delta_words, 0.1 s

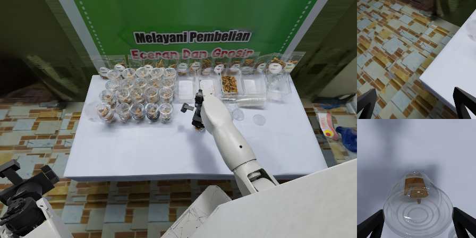R 110 832 455, 1 100 1, 34 -1 94, 77. L -490 604 117, -59 61 54, 74 14 65, 89. Base. Head -43 60. Camera 912, -1 87 49, 100 1 0

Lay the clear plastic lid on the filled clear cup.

R left 1 down 2 near 1 tipaway 0 close 5 L right 0 tipaway 0 close 1 B500500500 E500500
